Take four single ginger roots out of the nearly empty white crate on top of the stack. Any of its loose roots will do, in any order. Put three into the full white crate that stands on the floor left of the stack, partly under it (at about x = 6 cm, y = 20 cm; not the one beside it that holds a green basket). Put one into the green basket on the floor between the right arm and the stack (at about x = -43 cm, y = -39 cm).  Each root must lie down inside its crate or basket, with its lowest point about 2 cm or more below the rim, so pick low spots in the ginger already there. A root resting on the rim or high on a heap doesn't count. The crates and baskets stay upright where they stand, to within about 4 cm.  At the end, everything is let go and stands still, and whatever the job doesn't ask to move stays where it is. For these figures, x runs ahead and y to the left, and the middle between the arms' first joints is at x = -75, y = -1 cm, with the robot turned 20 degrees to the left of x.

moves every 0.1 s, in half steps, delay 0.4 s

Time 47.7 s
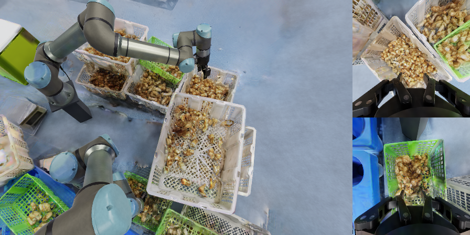C567 R449787236500600500551500586055 L541747421509599488458515589066

L488408407
L492416400503504500500
L492418397
L493422393501504499500
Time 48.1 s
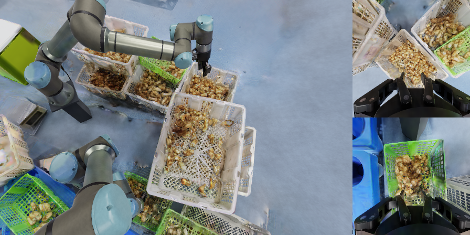C567 R449787236500600500551500586055 L538727410508599489460513591052

L493422393501504499500
L495422394503506500500
L493422396
L493422393503504500500
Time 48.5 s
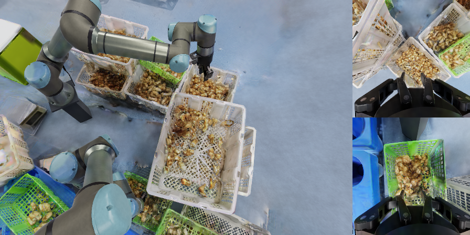C567 R449787236500600500551500586055 L537711389507599490462512592050

L492424394
L493422393501504499500
L492424394500504500500
L494432398501504501500
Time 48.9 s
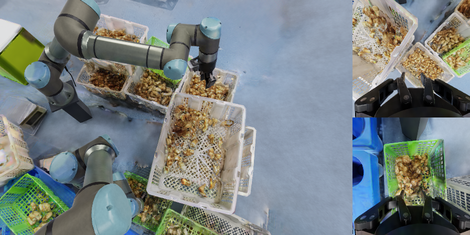C567 R449787236500600500551500586055 L536699373507599491465511593050

L492438405501504501500
L497462442
L498486476
hold
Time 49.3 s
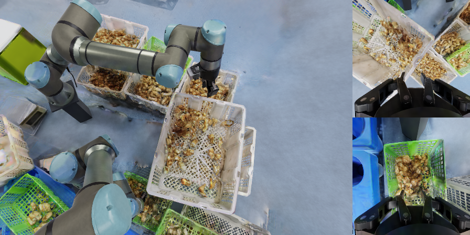C567 R449787236500600500551500586055 L534684351507599492467510594050

hold
hold
L496522477501500501500
L486576418504502504500
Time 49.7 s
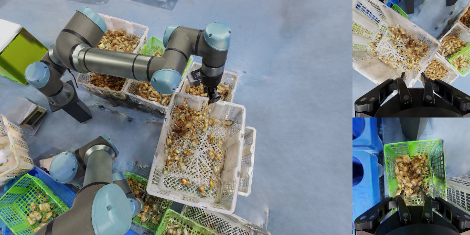C567 R449787236500600500551500586055 L534679343507599492468510594050

L463646346507506507500
L433698299509510508500
L408712297509510508500
L399690329510508507500
L421628388507506504500
L460560452
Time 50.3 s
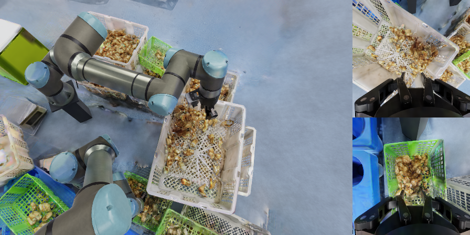C567 R449787236500600500551500586055 L530696326504600495470506595050

L490516488
hold
hold
hold
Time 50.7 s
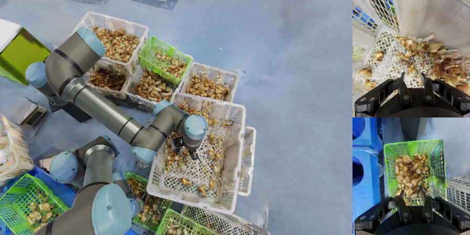C567 R449787236500600500551500586055 L515726298500600500475500597050

hold
L500512500500498500500
L501524501500496500500
L501522501
L500524503
L499526501
L499530501
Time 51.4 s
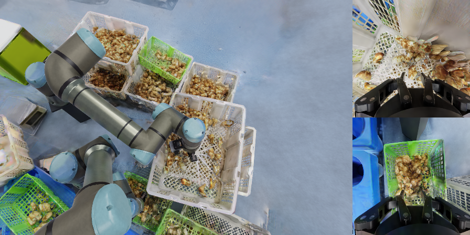C567 R449787236500600500551500586055 L514728297500600500475500597050

L500530500
L500532500
L499530501
L499524501
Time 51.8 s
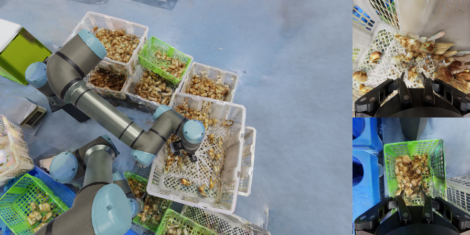C567 R449787236500600500551500586055 L514733298500600500474500596050

L499520501
L500514500500500500460
L499508501500500500460
L500502500500500500460
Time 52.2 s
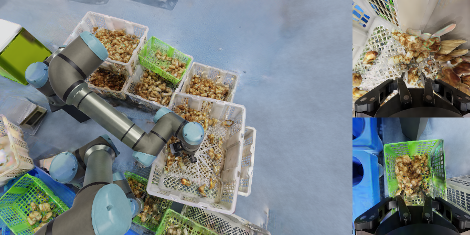C567 R449787236500600500551500586055 L514738298500600500474500596050

L499502501501500501463
L500500500501500501463
L500500500500500500463
hold
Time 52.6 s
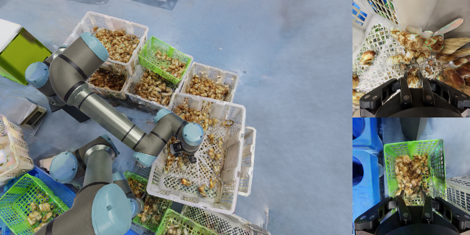C567 R449787236500600500551500586055 L514739298500600500474500596037

hold
hold
hold
L499476501
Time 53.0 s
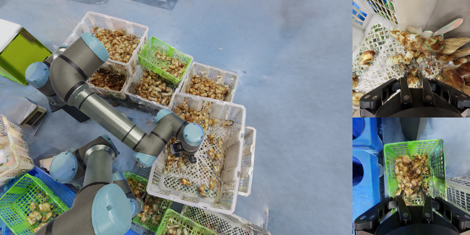C567 R449787236500600500551500586055 L514739298500600500474500596037

L499450501
L499412521497496500490
L501392542496494499490
L501392572494490500490
L500404588493488502490
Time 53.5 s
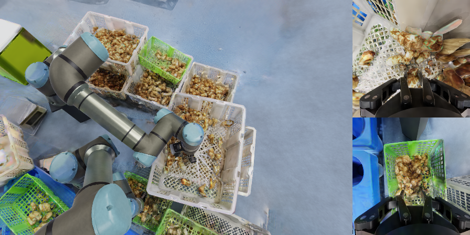C567 R449787236500600500551500586055 L514738298500600500474500596037

L505412600492486500490
L512412601492486500490
L519416603493488499490
L523418604492488500490
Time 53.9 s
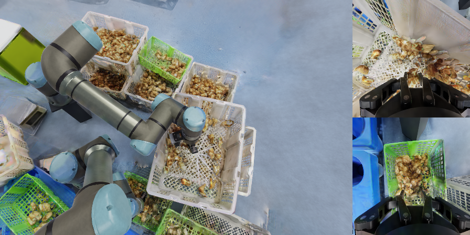C567 R449787236500600500551500586055 L514721307499600498469502595037

L526418604492488500490
L526418604492486500490
L526420604493486499490
L525420605493486499490
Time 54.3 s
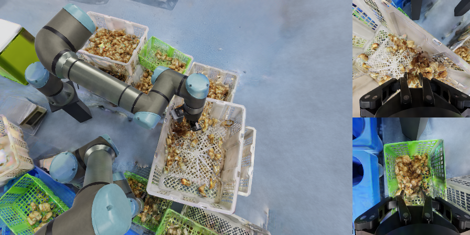C567 R449787236500600500551500586055 L517705328499600493460507592037

L526418604492488500490
L525420602492488500490
L523428598493488502490
L522434594494488500490
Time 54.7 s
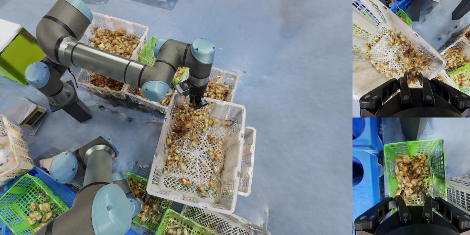C567 R449787236500600500551500586055 L521693345499599488453510588037

L515458557496494499490
L508484524
hold
hold
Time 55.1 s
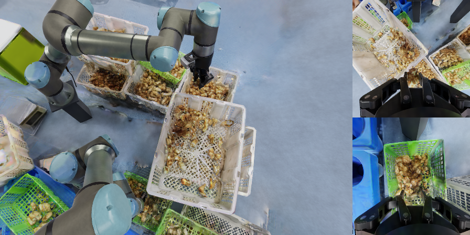C567 R449787236500600500551500586055 L526677365500599483445514583037

hold
hold
L516522507500496500490
L555590529499488501490
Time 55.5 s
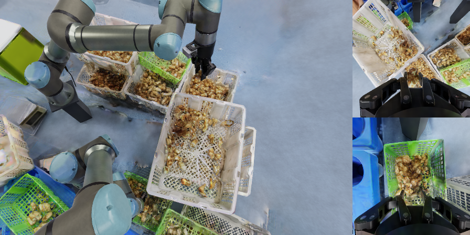C567 R449787236500600500551500586055 L527675368501598482445515582037

L603690566496476502490
L631784606494468503490
L588708579496476502490
L574742596494474503490
L561792622493468502490
L548758610494472503490
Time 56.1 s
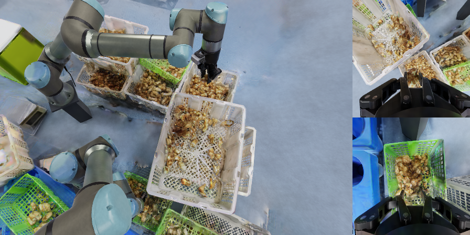C567 R449787236500600500551500586055 L542704378502598480435517575037

L518748607494474503490
L499750606496474502490
L496716595496478502490
L485658568497482500490
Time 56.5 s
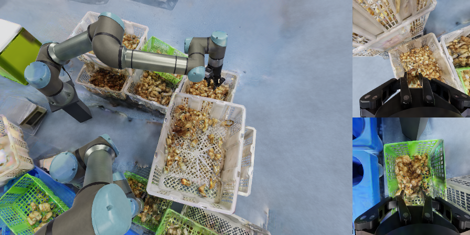C567 R449787236500600500551500586055 L553746395504597478424518563037

L485606543497488500490
L484588537499490501490
L495524509
hold
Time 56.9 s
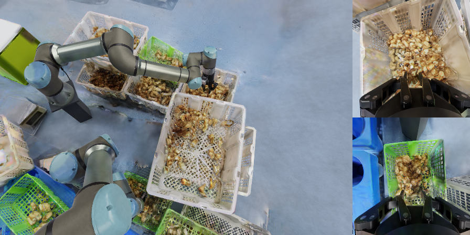C567 R449787236500600500551500586055 L554786413507597476416519551037

hold
hold
hold
L499512501
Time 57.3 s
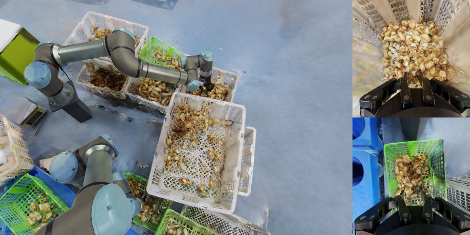C567 R449787236500600500551500586055 L552798417507597475414518547037

L499524501
L500526500
L500524500
L500524500
L501522501
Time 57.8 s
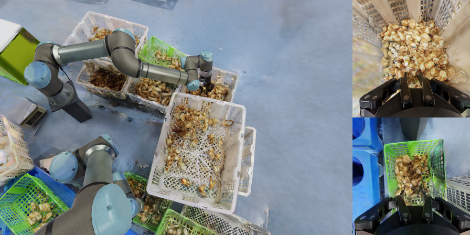C567 R449787236500600500551500586055 L552799417507597475414518547037

L503518500
L503508500500500500518
L500504500500500500518
L500500500500500500518
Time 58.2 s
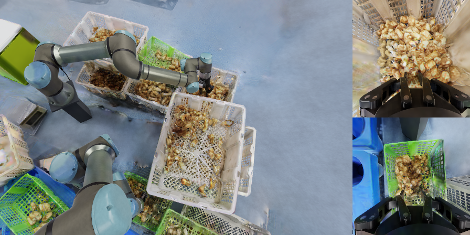C567 R449787236500600500551500586055 L551804417507597475414518547037

L500500500500500500514
hold
hold
hold
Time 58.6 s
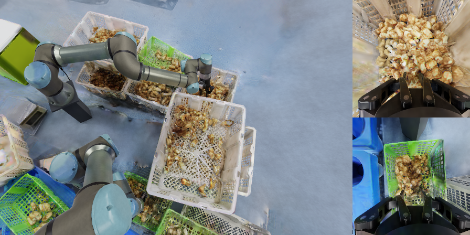C567 R449787236500600500551500586055 L552805417507597475414518547047

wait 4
L500480500
L500458500
L500420500
L500398500
L500384500
L500382500
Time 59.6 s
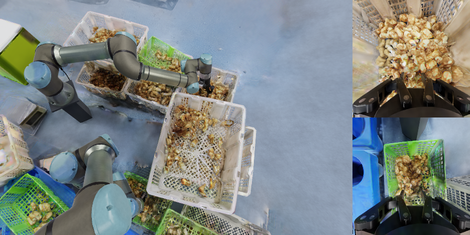C567 R449787236500600500551500586055 L552804417507597475414518547055

L500386500
L500392500
L500434500
L500470500
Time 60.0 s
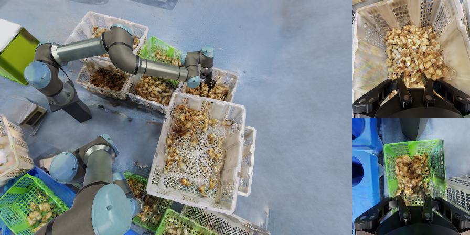C567 R449787236500600500551500586055 L552784417507597475414518547055

hold
hold
hold
hold
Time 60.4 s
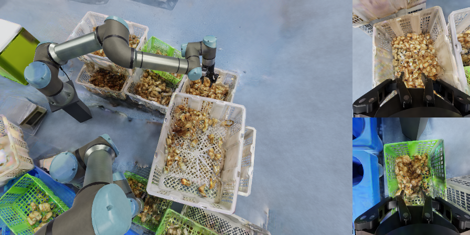C567 R449787236500600500551500586055 L552770417507597475414518547055

hold
hold
hold
hold
